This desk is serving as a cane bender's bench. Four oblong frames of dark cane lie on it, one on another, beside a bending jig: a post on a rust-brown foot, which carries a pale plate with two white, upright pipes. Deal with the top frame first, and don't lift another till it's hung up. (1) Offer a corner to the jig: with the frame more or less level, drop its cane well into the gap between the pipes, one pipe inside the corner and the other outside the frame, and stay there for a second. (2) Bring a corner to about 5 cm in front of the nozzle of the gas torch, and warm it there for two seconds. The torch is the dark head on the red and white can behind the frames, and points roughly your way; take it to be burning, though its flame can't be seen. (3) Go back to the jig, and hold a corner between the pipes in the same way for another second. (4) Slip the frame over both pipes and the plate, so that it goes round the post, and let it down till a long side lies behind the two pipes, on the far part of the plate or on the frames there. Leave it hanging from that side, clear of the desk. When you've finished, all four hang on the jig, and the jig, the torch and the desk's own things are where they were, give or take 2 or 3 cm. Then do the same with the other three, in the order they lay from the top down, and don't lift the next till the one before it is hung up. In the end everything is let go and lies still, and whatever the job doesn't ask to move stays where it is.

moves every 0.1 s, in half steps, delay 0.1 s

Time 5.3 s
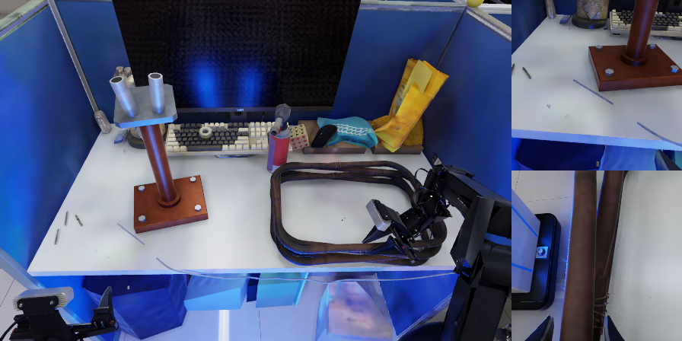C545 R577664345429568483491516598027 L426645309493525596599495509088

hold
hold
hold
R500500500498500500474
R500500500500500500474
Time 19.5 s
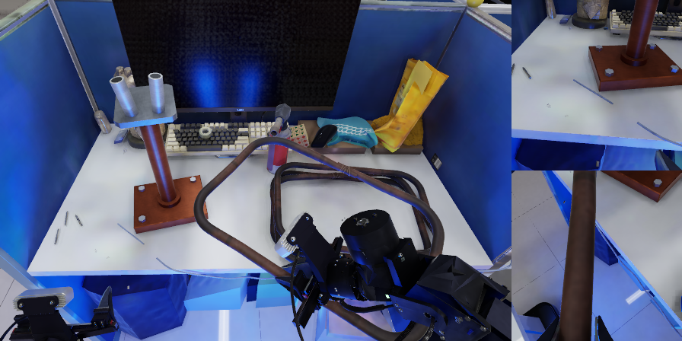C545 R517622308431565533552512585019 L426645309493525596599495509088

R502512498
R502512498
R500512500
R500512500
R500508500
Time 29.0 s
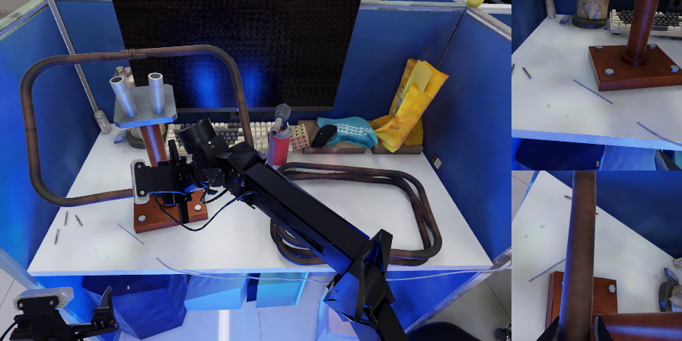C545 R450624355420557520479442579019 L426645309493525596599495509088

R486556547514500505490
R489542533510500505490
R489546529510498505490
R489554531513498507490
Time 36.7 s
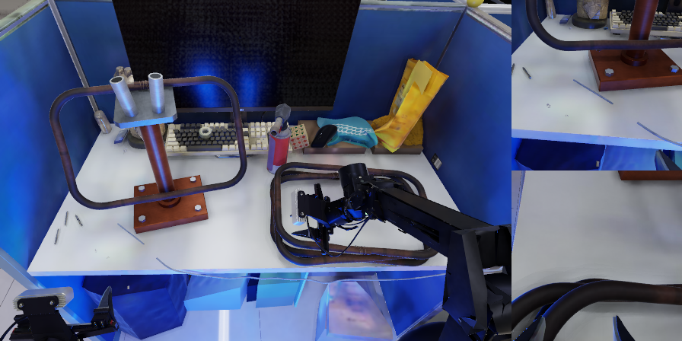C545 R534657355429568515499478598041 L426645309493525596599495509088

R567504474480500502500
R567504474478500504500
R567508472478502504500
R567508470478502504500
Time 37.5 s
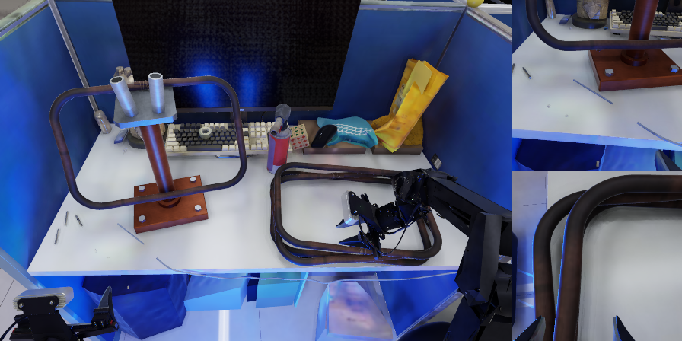C545 R561658350429570505506499600041 L426645309493525596599495509088

R528504482488500505500
R532504483486502505500
R526502482488500503500
R518504484490500503500
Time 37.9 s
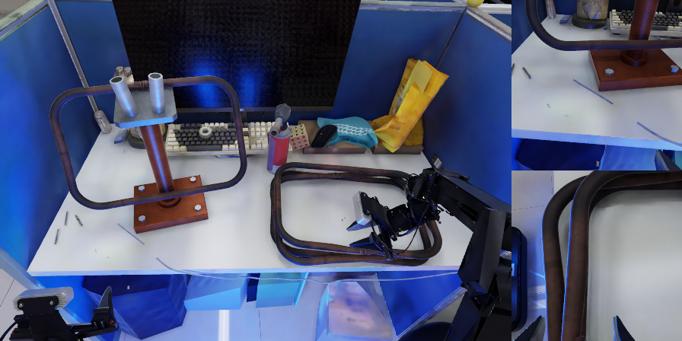C545 R566659349428570503507503600041 L426645309493525596599495509088

R513504485490500503500
R513504487490500501500
R511504487490498501500
R513504485490500503500
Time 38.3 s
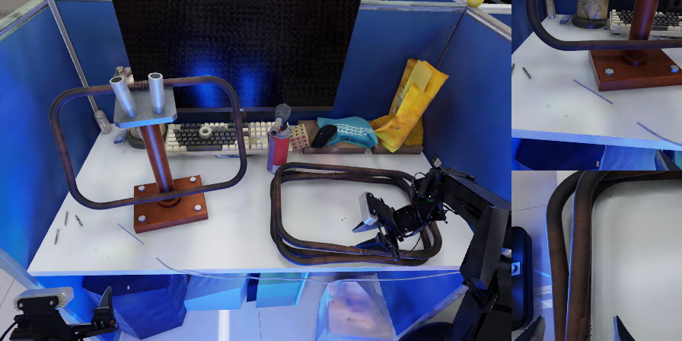C545 R569659348428570501508506599041 L426645309493525596599495509088

R511504485492500503500
R505502488494500501500
R499502490494498501500
R497502490494498501500
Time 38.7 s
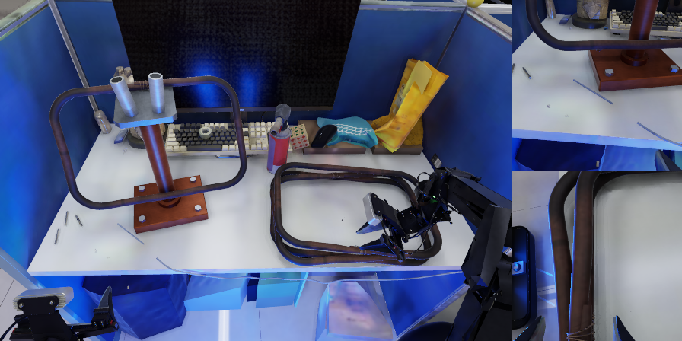C545 R572659347428570501509508599041 L426645309493525596599495509088

R497502490494498503500
R497502490494498503500
R497502490494498503500
R497500494
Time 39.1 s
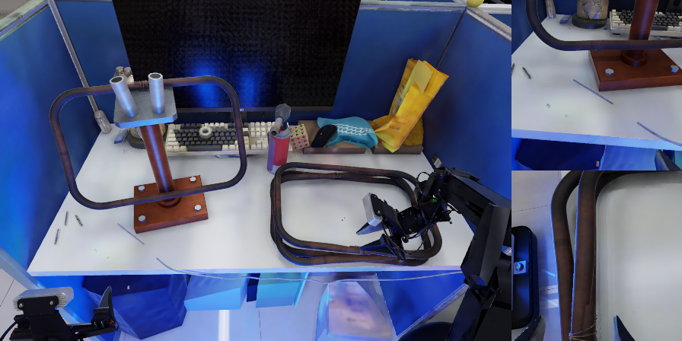C545 R571659347428569499508510599041 L426645309493525596599495509088

hold
hold
hold
hold
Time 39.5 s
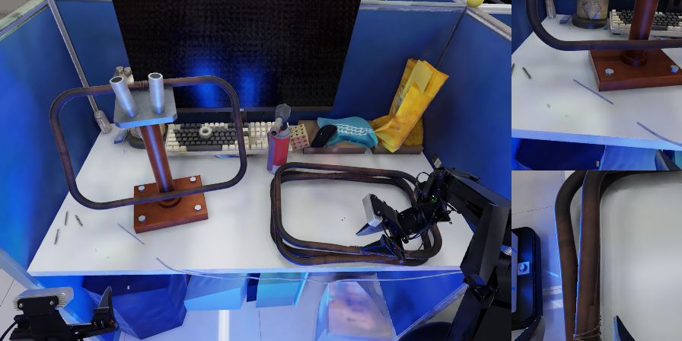C545 R571659346427569498507511599041 L426645309493525596599495509088

hold
R506520501498500500500
R514540499494500501500
R514550499492500501500
R512546499492500499500
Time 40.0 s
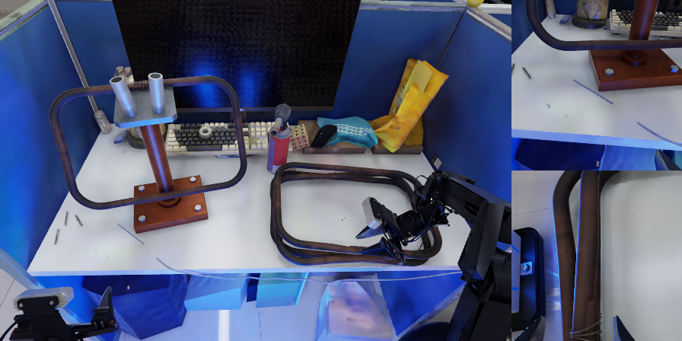C545 R573665346426567495507515599041 L426645309493525596599495509088

R506530499
R504518498
R504510500500500498492
R502508498500500498492
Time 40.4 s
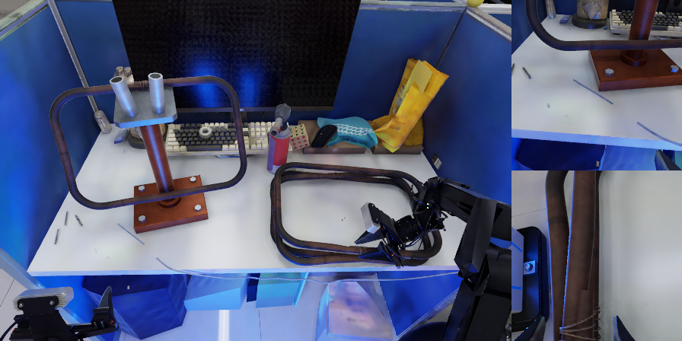C545 R573669346426567494507516598038 L426645309493525596599495509088

R502504498500500498495
R502502498
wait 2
R502502498498500498492
R502500500500500498492
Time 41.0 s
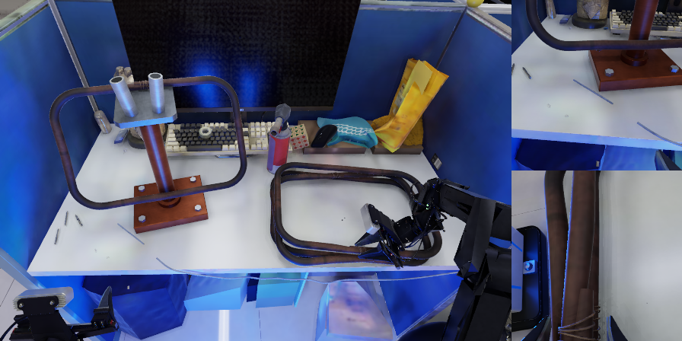C545 R573669346427568494507516598032 L426645309493525596599495509088

hold
hold
hold
hold
R500500500500500500473
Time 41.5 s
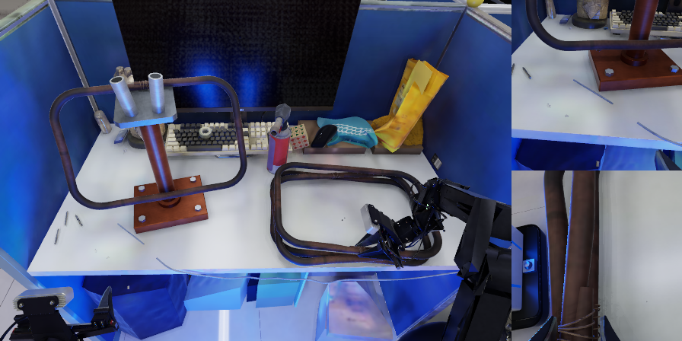C545 R573669346427568494507516598026 L426645309493525596599495509088

R500500500500500500473
R500500500500500500481
R500500500500500500481
R500500500500500500481
R500492500504500500490
R500484500508500499490
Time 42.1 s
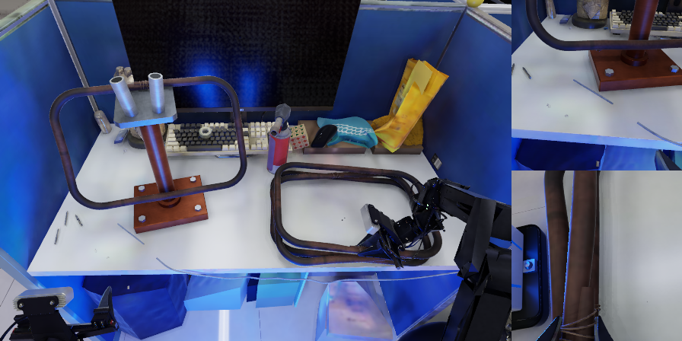C545 R573669346427568494507516598019 L426645309493525596599495509088

R502464498512508501490
R500448498516516503490
R498442498515526507490
R494442497515532511490
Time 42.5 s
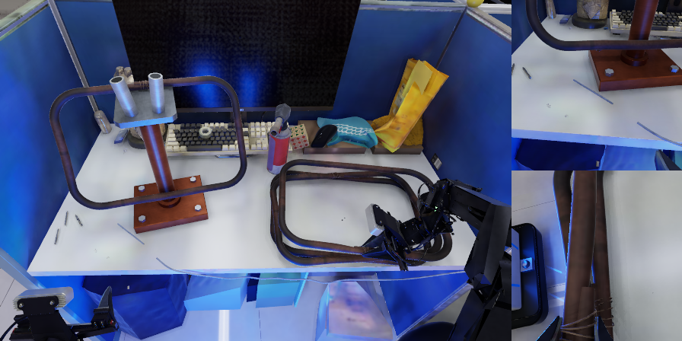C545 R575663342429571503516512598019 L426645309493525596599495509088

R493460505511522513490
R495476514509510511490
R491486515509502509490
R491488513509500509490
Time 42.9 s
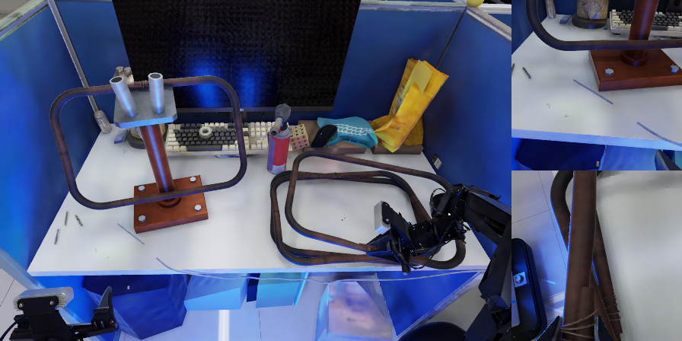C545 R575659341429569510525512596019 L426645309493525596599495509088

R491486513509500509490
R491486513509500507490
R495490512508500505490
R497494506506500503490
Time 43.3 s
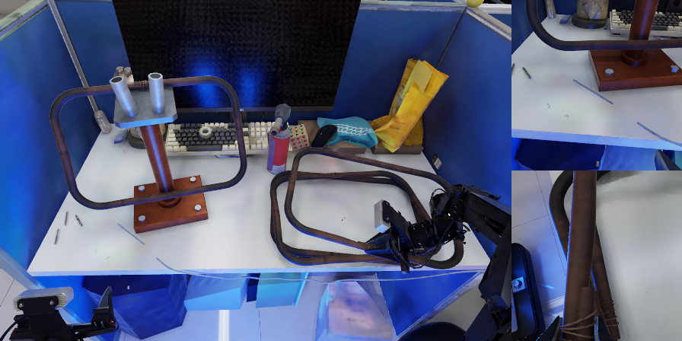C545 R574658342427567512526511596019 L426645309493525596599495509088

R498496504
hold
hold
hold
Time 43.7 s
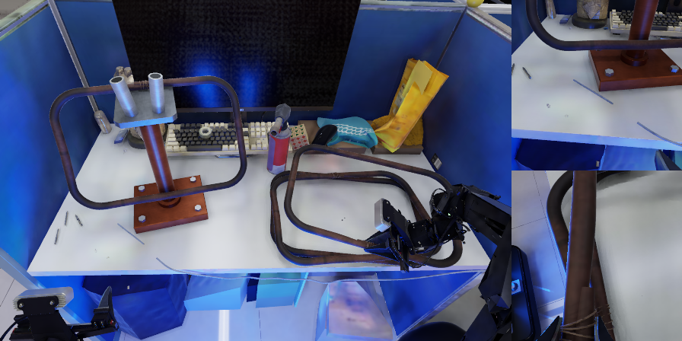C545 R574658343426566513526509596019 L426645309493525596599495509088

hold
R498490496502500502490
R499482492502502504490
R493458483505506509490
R490442475507508513490
R478418472513510517490
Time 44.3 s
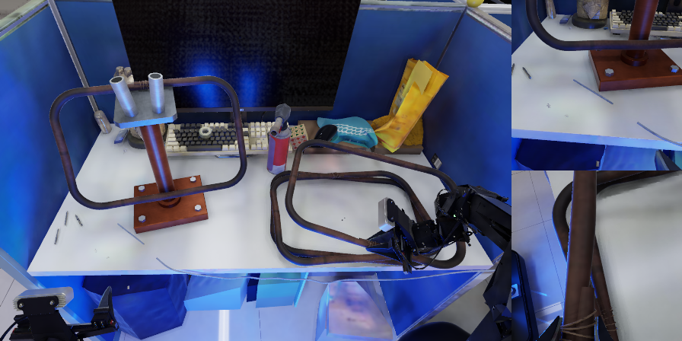C545 R573653341425564517527507596019 L426645309493525596599495509088

R469404469514510521490
R454398478512510521490
R443402485508510521490
R428412496505508516490
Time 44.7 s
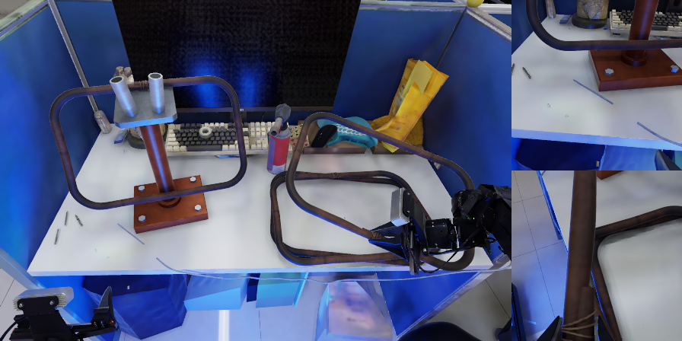C545 R565632335419552528533500594019 L426645309493525596599495509088

R421420507503508514490
R416428519501508512490
R415432527499508510490
R415436530499508508490
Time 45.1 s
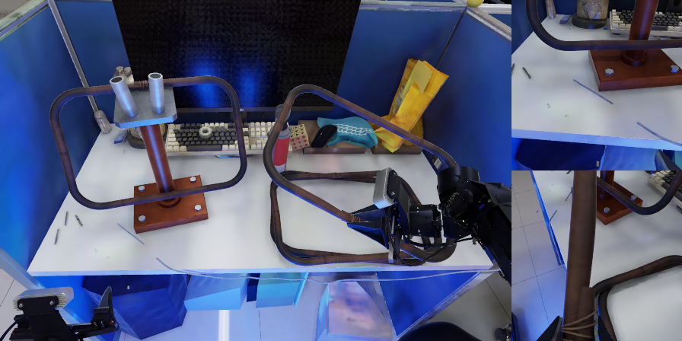C545 R548617336416544530534500594019 L426645309493525596599495509088

R417438535500510504490
R418434539502512502490
R422432543504512502490
R422430545506514503490
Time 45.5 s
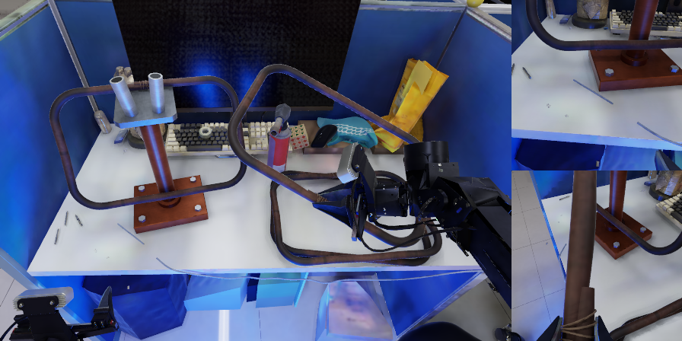C545 R530605338414541529533503594019 L426645309493525596599495509088

R419432547506514503490
R417434551506516503490
R417436555506518503490
R429448556506520503490
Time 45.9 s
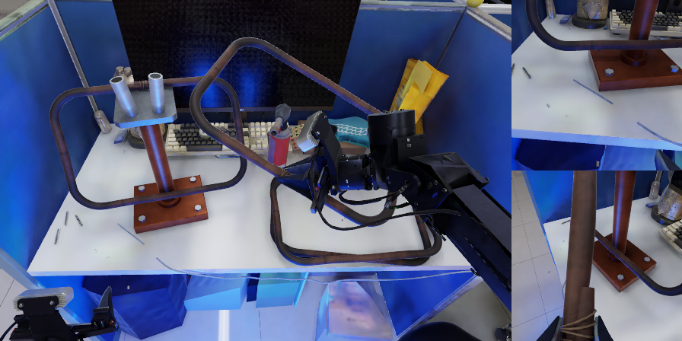C545 R514595342413539530534504594019 L426645309493525596599495509088

R439458555506520501490
R445462553504520498490
R445466555504522496490
R443470555504520496490
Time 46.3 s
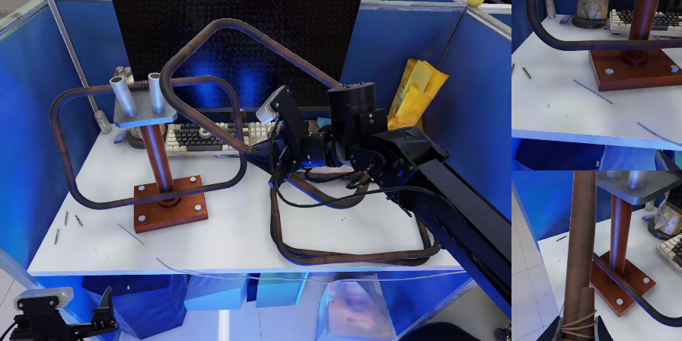C545 R498587348414539534539505592019 L426645309493525596599495509088

R443476555504522496490
R443480557503522494490
R443482557501524494490
R470490545503520494490
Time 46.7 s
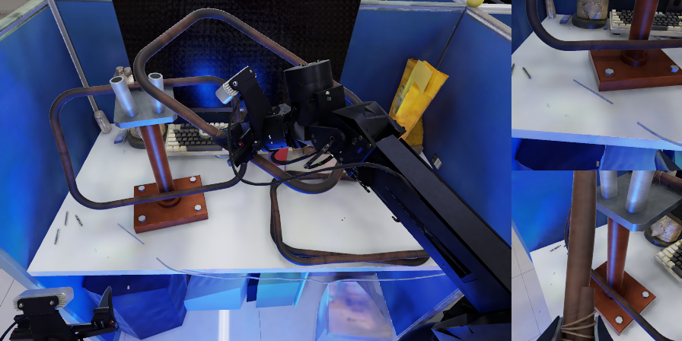C545 R485583355417542537543505590019 L426645309493525596599495509088

R487504537501518492490
R489506535501518492490
R495520532501518488490
R504532520499516486490
